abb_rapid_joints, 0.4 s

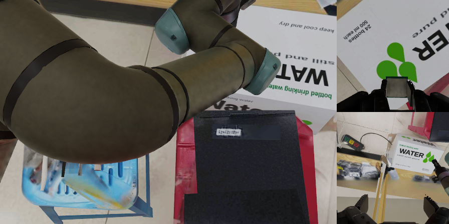R joints 45 -127 110 -96 -70 -41, 377 -363 872, 50 0 -87, -2 100 -1, 88. L joints 50 -39 87 -138 -90 190, 616 -34 321, 0 0 -100, -75 -66 0, 33. Camera 146 -8 1285, 30 9 -95, 2 -100 -9
T_ROB_R: MoveAbsJ [45.2,-127.0,110.4,-96.3,-69.9,-41.2], vmax, fine, tool0;
T_ROB_R: g_MoveTo 87.5;
T_ROB_L: MoveAbsJ [50.0,-39.1,86.7,-137.9,-89.7,189.6], vmax, fine, tool0;
T_ROB_L: g_MoveTo 33.1;

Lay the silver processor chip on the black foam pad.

T_ROB_R: g_MoveTo 87.6;
T_ROB_L: MoveAbsJ [50.0,-41.6,86.8,-135.5,-89.7,189.6], vmax, fine, tool0;
T_ROB_L: g_MoveTo 0.2;
